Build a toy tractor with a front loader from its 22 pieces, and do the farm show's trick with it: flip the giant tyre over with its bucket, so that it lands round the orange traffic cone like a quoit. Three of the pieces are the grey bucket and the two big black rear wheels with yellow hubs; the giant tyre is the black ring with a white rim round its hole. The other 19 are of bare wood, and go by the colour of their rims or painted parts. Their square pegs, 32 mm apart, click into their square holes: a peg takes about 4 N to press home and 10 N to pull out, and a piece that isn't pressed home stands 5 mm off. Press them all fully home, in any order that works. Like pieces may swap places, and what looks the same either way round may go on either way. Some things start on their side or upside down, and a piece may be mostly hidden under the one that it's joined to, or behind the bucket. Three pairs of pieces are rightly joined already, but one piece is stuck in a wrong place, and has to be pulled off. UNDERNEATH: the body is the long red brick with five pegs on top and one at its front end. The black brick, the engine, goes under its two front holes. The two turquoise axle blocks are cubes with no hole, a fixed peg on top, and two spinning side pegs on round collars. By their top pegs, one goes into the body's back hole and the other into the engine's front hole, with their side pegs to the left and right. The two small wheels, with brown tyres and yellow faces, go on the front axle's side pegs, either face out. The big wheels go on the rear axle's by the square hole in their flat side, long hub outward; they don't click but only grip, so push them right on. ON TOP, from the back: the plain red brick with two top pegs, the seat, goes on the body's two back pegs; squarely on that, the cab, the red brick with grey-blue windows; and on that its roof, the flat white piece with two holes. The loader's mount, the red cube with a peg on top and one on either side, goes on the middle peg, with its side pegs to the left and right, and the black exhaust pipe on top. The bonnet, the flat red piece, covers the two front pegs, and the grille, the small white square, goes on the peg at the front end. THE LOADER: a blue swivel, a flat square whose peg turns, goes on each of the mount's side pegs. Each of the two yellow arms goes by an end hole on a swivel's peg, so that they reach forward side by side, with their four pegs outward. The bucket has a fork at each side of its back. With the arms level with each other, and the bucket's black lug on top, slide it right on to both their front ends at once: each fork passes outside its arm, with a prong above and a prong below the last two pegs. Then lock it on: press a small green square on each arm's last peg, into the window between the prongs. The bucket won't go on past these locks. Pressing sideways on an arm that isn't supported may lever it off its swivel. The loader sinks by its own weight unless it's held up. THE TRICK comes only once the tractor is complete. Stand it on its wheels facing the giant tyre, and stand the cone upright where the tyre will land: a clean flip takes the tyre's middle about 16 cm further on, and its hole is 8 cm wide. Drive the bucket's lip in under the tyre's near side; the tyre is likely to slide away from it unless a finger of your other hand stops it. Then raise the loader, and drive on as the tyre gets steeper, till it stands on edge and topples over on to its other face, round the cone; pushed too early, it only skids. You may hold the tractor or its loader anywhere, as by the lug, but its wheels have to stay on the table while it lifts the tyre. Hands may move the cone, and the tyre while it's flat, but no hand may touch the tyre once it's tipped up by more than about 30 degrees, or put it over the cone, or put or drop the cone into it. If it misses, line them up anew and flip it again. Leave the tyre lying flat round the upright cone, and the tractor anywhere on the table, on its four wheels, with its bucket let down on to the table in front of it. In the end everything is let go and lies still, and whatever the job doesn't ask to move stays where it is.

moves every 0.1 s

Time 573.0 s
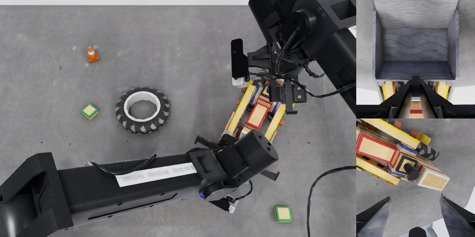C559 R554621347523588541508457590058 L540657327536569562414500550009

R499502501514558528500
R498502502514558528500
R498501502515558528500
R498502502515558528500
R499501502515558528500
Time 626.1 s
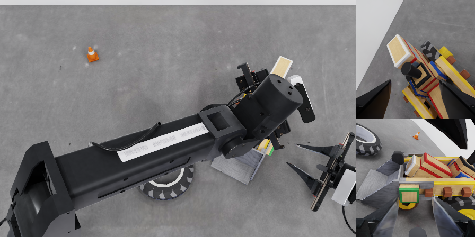C559 R563652321424525560541448574039 L550631345544551574550554432057

L502499504473466449500
L501499504473466449500
L502500506483477467500
L504501508493489484500
L504500507499496494500
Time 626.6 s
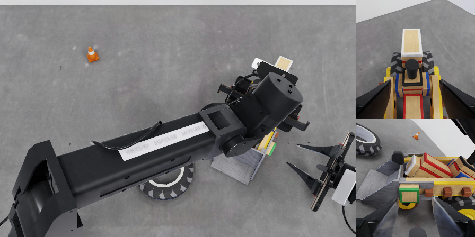C559 R563652321424525560541448574039 L550633345543552574586502449057

L503500505501498497500
L502498504501498498500
L502498504501498498500
L502498504
L502499504
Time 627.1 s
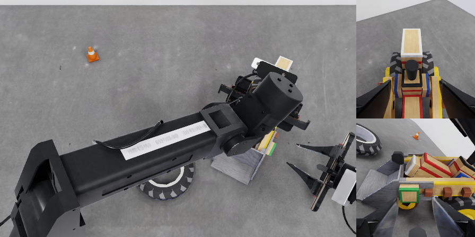C559 R563652321424525560541448574039 L550633346543552574586501449057

L501499503
L500498503
L500498502
hold
hold
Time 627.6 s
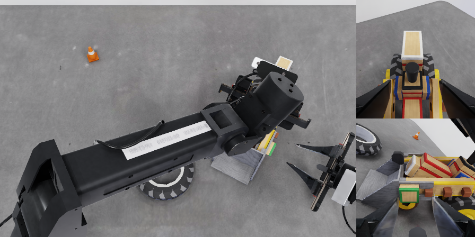C559 R563652321424525560541448574039 L551632347543551575587500450057

hold
L501503506501500500500
L502506512502499500500
L505511517
L508512517
L508509514
